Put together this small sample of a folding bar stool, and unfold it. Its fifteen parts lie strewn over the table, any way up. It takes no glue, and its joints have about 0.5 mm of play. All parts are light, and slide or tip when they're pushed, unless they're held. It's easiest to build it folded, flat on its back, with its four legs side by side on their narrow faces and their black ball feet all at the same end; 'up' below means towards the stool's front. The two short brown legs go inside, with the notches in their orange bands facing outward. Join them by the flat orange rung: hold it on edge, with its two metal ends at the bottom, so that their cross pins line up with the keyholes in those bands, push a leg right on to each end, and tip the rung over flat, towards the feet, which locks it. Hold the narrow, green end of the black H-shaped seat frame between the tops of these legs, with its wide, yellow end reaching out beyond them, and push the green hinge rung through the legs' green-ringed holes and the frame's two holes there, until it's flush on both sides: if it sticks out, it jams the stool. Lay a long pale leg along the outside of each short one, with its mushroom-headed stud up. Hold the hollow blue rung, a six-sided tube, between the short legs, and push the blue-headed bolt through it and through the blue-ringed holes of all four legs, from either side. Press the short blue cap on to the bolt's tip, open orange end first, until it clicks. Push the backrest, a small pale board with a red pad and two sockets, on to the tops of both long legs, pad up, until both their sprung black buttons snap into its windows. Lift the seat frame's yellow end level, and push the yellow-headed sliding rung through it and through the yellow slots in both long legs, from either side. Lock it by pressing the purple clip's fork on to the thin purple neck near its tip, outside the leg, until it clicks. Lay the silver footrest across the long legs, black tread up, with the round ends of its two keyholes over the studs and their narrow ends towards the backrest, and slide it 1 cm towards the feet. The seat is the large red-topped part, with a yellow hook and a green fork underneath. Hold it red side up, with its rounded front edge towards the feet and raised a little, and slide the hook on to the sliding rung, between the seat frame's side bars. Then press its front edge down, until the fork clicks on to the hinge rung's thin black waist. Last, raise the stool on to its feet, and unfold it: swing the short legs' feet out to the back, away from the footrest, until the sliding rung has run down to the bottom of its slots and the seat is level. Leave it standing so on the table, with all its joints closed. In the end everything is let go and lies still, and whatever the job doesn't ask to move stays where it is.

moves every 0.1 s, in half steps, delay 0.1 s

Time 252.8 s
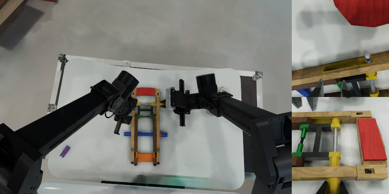C577 R515689288417556503503500600013 L485684277522597489537502593021

L386498439494610496505
L386498439494610494500
L384498439494610496500
L380498441494610496500
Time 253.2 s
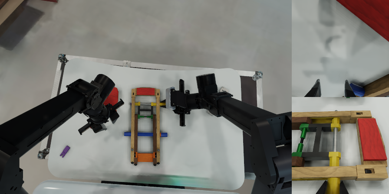C577 R515689288417556503503500600013 L464684266512595472585504552026

L380498441492610497500
L378498443492610498500
L385498447492608498500
L389498451492602498500
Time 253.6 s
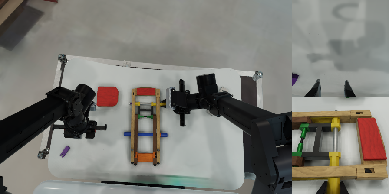C577 R515689288417556503503500600013 L443684255493594466599503489026

L416500465494580498500
L441500478496558498500
L471500492500532496500
L488500497500514498500
